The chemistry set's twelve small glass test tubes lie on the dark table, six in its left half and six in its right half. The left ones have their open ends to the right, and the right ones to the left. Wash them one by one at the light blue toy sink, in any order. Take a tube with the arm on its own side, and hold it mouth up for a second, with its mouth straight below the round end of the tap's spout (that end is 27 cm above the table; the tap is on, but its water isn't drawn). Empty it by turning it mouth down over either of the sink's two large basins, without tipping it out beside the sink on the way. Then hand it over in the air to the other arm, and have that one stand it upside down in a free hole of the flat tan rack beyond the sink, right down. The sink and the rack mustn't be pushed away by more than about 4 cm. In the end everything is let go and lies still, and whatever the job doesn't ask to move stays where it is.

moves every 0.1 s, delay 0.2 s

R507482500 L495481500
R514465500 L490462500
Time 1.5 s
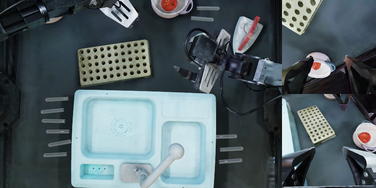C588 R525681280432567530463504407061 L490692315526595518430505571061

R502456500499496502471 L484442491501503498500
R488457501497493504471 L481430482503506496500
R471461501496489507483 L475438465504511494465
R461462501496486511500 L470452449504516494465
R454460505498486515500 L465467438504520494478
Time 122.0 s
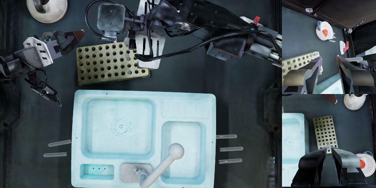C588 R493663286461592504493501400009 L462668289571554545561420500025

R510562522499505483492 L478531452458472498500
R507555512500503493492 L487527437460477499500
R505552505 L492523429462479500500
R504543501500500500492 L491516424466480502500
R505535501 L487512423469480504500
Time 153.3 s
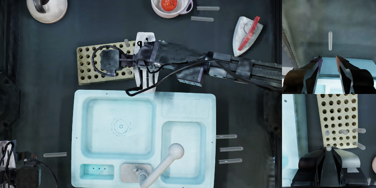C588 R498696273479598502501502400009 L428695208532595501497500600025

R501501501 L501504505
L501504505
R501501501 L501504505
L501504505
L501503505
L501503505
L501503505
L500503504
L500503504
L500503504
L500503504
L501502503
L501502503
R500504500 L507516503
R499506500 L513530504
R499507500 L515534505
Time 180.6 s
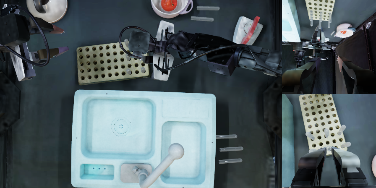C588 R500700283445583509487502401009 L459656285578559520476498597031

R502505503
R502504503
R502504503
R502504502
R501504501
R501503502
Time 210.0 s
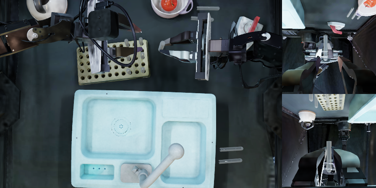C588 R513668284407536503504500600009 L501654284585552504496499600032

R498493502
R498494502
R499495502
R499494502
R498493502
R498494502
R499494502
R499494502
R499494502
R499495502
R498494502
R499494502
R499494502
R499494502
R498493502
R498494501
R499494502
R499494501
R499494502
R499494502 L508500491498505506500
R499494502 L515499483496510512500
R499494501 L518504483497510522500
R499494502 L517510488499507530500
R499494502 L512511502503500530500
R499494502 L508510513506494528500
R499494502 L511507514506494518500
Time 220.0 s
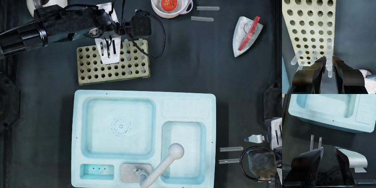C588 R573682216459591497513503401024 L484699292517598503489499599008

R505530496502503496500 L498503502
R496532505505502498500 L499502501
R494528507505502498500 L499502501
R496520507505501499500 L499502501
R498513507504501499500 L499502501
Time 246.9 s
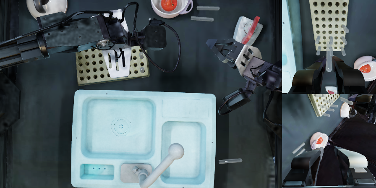C588 R545672279434561543553579469024 L488687282512599501490500600008

R508524425465515499500 L492529502501498496493
R507518420468513498500 L493523502501499497493
R512512419471512496500 L494513501
R519510420473513494500 L494506502
R530510425476514492500 L495502501
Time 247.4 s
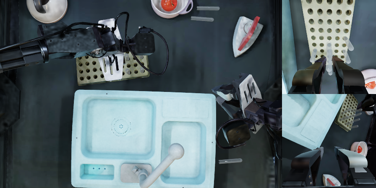C588 R549680245442579518537546419024 L485699282516599503489499599008

R538509428479514490500 L495502501
R546507437483515489500 L495501501
R551506444486515488500 L495502501
R548509457491514489500 L495502501
R545512467494513491500 L495501501
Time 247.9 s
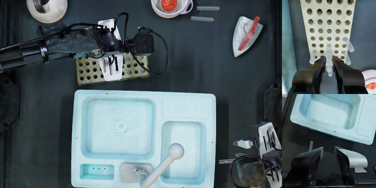C588 R566682212456590498519508402024 L485699282516599503489499599008

R524520483498508494500 L495501501
R505526494500503498500 L496501502
R493527504502503499500 L498500502
R492526507503502500500
R493517508503502500500
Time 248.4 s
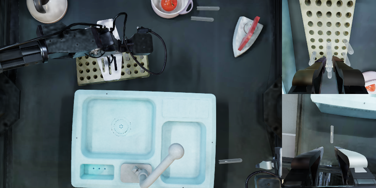C588 R577689201464593495509498400024 L484700282515599503489499599008

R496510509503501500500
R497507509503501500500
R498506509503501500500
R498506509503501500500
R498506509503501500500
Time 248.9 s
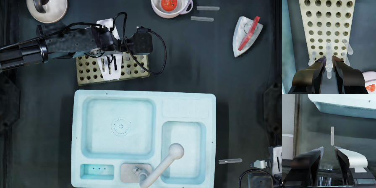C588 R576692201464593495509498400024 L484699282515599503489499599008

R498506509503501500500
R498506509503501500500
R499506509503501500500
R499506509503500500500
R498506509503501500500
R498505509503501500500
R498505509503501500500
R498505509503501500500
R498505509503501500500
R499505509503501500500
R499505509503501500500
R498505508503501500500
R498506509503501500500
R498505509503501500500
R498505509503501500500
R499505509503501500500
R498505509503501500500
R498505509503501500500
R498505509503501500500
R492519510504501500500 L499502499
R487533512504501500500 L499505500500500499493
R484540514504501500500 L500506499
R484540514504501500500 L500507499500500498493
R485539513504500500500 L499507499
R490528512504500500500 L499505500
R493523511503500499500 L499504500500500499493
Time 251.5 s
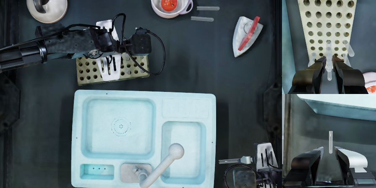C588 R569706202464593497508500400024 L484702282517598503489499599008

R494523511503500499500 L499505500500500498493
R494522512503501499500 L499505499500500495493
R495519511503501500500 L499502500501500493493
R498515511 L498501500501500489493
R499512511 L496501500501500486493
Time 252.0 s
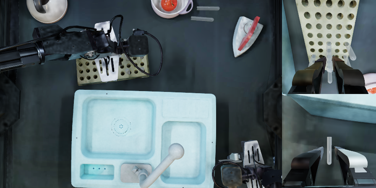C588 R565714203464593498508501400024 L484703282522597503489499599008

R500510510 L495502500502499484493
R500509511 L494502499502499483493
R501509511 L495503499502499485493
R501508511 L495504500501498488493
R502506511 L498505500500498493493
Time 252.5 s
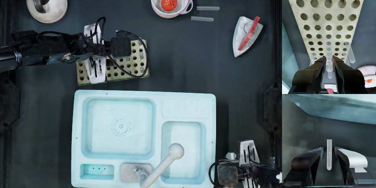C588 R564717202464593498509501400024 L482703282545589506490498599008

R502505511 L498507500499498497493
R503505511502501498475 L499506499
R503505511502501498475 L499505499
R500500500500500500500 L500500500
R500500500500500500504 L500500500500500500493
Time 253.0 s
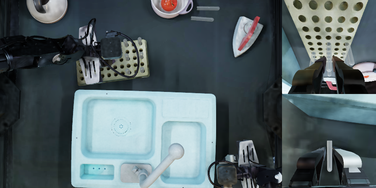C588 R564716202464593497509500400009 L481703282551586507488499599008

hold
R501501504
R500501504 L500502500
R500502505 L500502500
R500501505502500500488 L500502500
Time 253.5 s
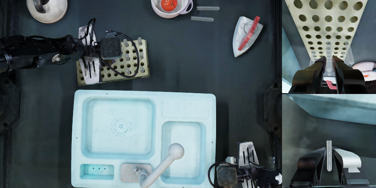C588 R564716201464593496509499400011 L481703282551586507488499599008

R500501505501500500488 L500502500
R501501505501500500492
R501502505501500500492
R500501506502500500492 L500502500
R501502505 L500502500
R500501506
R500501505
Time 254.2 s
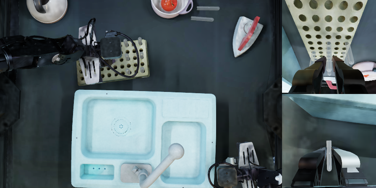C588 R564716201464593496508499400009 L481703282551586507488499599008

R500501505
R500502505
R500502505
R500501505
R500501505
R500501505
R501502505
R501502506
R500501505
R500502506
R500502506
R500502506
R500501505
R500501505
R500501505
R500501505
R500501505
R500501505
R500501505
R500501505
R501501504
R501501504
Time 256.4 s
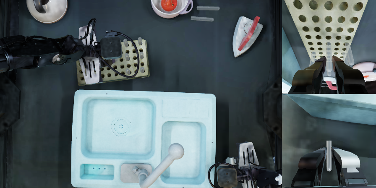C588 R564716201463593497509500400009 L481703282551586507488499599008

R501501504
R505486504 L499504500
R508471504 L499507500
R508450507500501501492 L498509499
R507436508 L497510499
R505434508496500502492 L497507499
R504439507493499502492 L497505498
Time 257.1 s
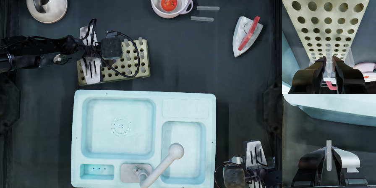C588 R566701204463593499509502400009 L482705282551585507488499599008

R489453499486496508492 L497503499500500501514
R475464492481494513492 L497503498500500501512
R456468492479495522492 L497502498500500501508
R445470496478496529492 L497502498
R440466507482499535492 L497503498
